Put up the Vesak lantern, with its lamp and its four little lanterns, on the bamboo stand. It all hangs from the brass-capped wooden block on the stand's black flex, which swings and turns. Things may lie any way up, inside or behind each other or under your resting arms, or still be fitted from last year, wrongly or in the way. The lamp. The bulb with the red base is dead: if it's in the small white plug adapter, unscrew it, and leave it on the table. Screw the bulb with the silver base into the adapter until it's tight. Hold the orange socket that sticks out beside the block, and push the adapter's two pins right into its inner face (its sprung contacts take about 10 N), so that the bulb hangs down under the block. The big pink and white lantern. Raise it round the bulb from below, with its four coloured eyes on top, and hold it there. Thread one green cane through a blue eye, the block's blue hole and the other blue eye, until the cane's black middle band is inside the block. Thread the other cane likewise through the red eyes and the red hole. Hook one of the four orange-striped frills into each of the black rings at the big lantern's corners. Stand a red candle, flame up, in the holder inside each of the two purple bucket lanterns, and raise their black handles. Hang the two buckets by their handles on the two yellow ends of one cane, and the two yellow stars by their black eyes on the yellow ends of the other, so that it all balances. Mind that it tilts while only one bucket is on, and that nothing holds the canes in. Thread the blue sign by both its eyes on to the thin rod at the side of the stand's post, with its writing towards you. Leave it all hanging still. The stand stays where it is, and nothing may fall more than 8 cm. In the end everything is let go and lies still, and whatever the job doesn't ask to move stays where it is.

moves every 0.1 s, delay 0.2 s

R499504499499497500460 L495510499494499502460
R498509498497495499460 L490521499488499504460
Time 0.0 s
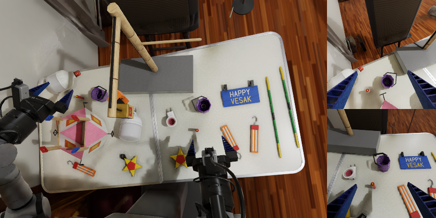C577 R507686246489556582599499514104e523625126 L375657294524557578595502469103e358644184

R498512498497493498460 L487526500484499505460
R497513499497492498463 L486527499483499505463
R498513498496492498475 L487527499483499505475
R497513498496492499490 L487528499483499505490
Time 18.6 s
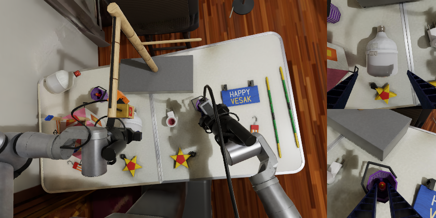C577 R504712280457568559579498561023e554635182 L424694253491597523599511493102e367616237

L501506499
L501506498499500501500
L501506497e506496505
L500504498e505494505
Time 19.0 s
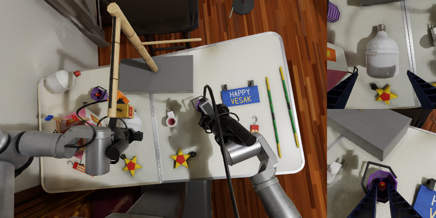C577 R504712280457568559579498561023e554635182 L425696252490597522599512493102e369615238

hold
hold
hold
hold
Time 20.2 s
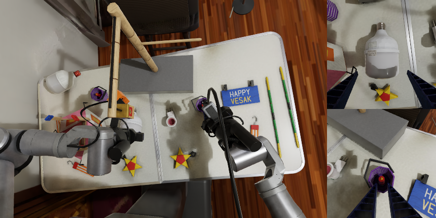C577 R508704276457568559580498561023e558630178 L425697252489597521599512493102e370614239

R503482495
R500494498
hold
hold
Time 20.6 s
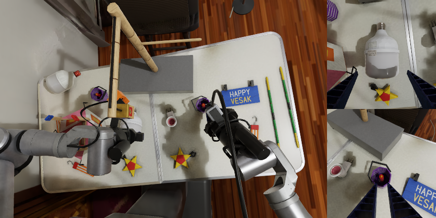C577 R509697274457568559579498561023e561626175 L425697252489597521599512493102e370614239

hold
R502493507507502497540 L499508503501500501500
R504487514515504494540 L497517505502500501500
R502484516518505495540 L498520503
R503485516518505495536 L498518501
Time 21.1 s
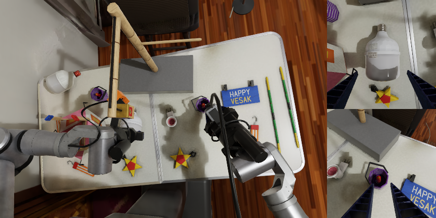C577 R510694277462564567580487558055e558629171 L424700254489597523599513493102e370615238

R504485516518505495524 L499517502
R504485516518506495510 L498517502
R505485516518505495500 L498517502
R505486515517505494500 L499517502
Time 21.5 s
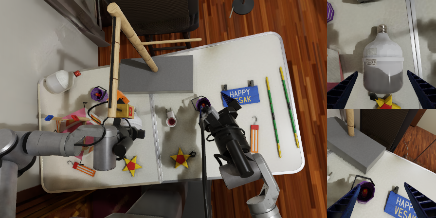C577 R511687284472546584582466546091e547637163 L423707255489597523599513493102e370618237

R505485515517504494500 L499517502
R503484515518503495500 L499517502
R504484515518503494500 L499511501500500500494
R502484515518502494500 L500504499500500500494
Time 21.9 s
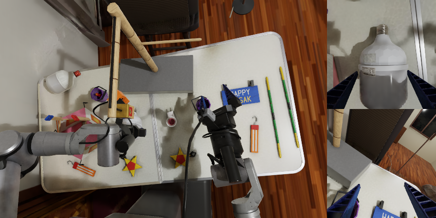C577 R513680291480524595580448530091e535644160 L422714256489597523599513493102e371620236

R501480515518501493500 L501501499500500500488
R500480514518500493500 L501500499500500500488
R499479514518499494500 L501500499500500500488
R499480514518499493500 L501501499500501500494
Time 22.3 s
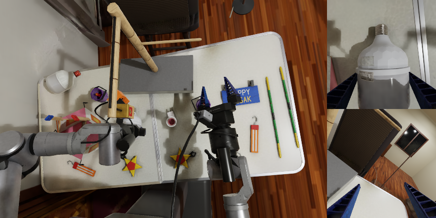C577 R513671297482500598574435513091e527649163 L422715257488597523599513494097e371621236

R498478514518498492500 L501501499500501500494
R496478514517497492500 L501500498500500500494
R494476512516495492500 L501500498500500500504
R492475511515493491500 L502501498
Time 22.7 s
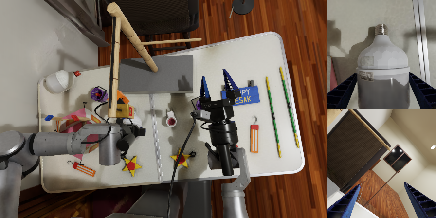C577 R512661302478476595566425497091e525651171 L422715257488596524599513494097e371621236

R490475508513490489500 L502501499
R487476506510487489500
R484478503508486489500
R483479502507485488500
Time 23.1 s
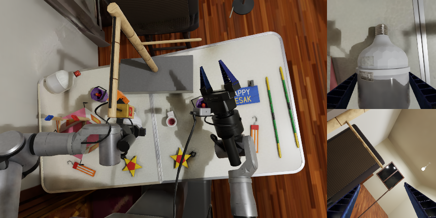C577 R508651305461464585556418491091e532649182 L422715256488596524599514494097e371621236

R483482500504484488500e532480522
R484484498503484488500
R483489495500484489500
R483494494498484488500
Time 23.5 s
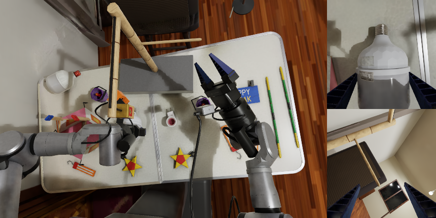C577 R501642305435469569541409498091e546640191 L422715256488596524599514494097e371621236

R484497491496484488500
R485498490495484489500
R486503489493485488500
R488507489492485488500
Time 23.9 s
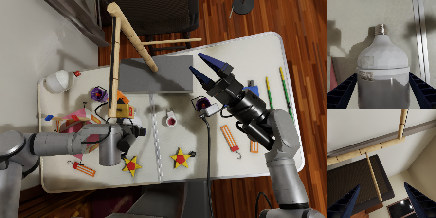C577 R495641302419483556527404510091e554631197 L422715256488596524599514494097e371621236

R490511487492486488500
R493515488491487488500
R495519488489489487500
R496520488489490487500
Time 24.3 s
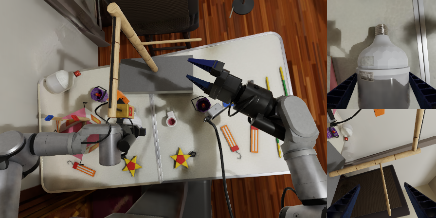C577 R491646297408504539507404526091e561620203 L422715256488596524599514494097e371621236

R498524487489490487500
R501527487489492486500
R506531489488494485500
R507533488488495485500
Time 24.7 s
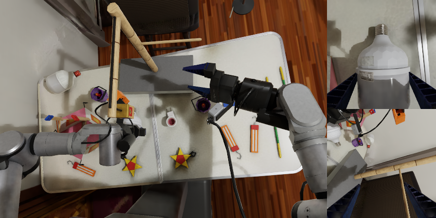C577 R490656292407527524485410542091e562612209 L422715256488596524599514494097e371621236

R510534489488497484500
R511534490489498484500
R506520494494498491500
R508520496494501491500
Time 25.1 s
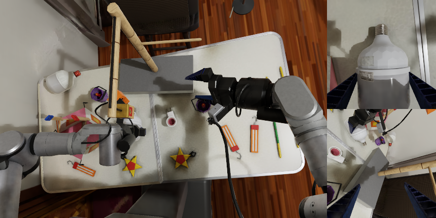C577 R494670287414550513465425556091e562607214 L422715256488596524599514494097e371621236

R515529495491503487500
R510521496494502490500
R512519498495504490500
R518525498493506486500
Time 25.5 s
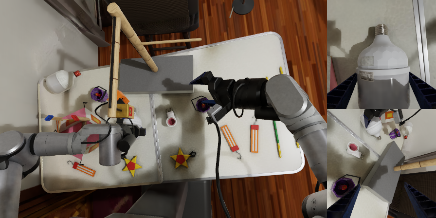C577 R498679285422562510457436564091e562604216 L422715256488596524599514494097e371621236

R522527498492508484500
R522525499493509485500
R522523499493509485500
R522523499493509485500
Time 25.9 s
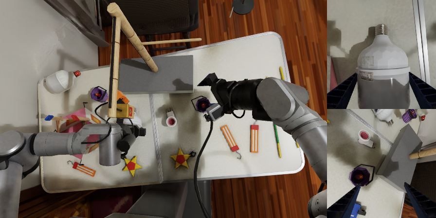C577 R507689285438578510454453576091e561600218 L422715256488596524599514494097e371621236

R523519502494509485500
R523518502493510485500
R522515503494511485500
R524514503494511485500
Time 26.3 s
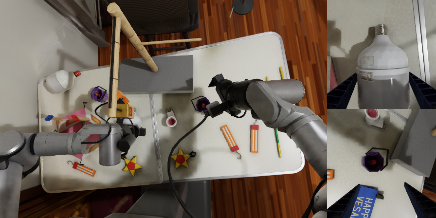C577 R517698285458590509459472587091e559597222 L422715256488596524599514494097e371621236

R524511503495511485500
R524510505495511485500
R515505503497506492500
R513504503498506493500
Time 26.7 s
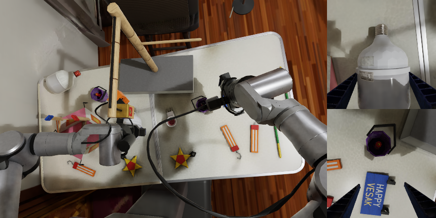C577 R526703286479598506470488595091e555595227 L422715256488596524599514494097e371621236

R517505503497508491500
R515505504497507491500
R511503503498504494500
R509502502498503495500
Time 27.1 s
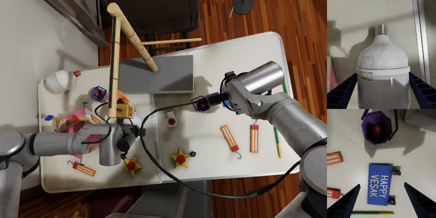C577 R532705287490599504478494597091e552596231 L422715256488596524599514494097e371621236

R509502502498504495500
R508502502499504496500
R508502502499503496500
R508502501499503496500
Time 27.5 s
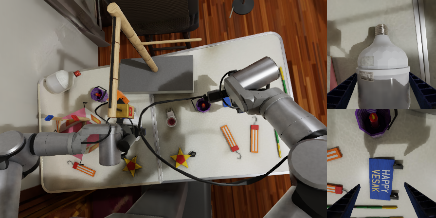C577 R534706288496600501483498598091e549597233 L422715256488596524599514494097e371621236

R507502502499503496500
R507502501499503496500
R505501502499502497500
R503500501
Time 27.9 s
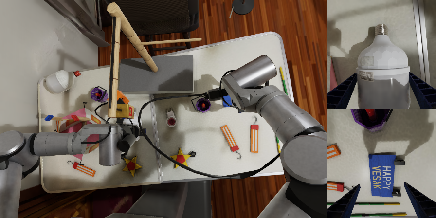C577 R537707288501600500487500599091e547598235 L422715256488596524599514494097e371621236

hold
hold
hold
R502509500
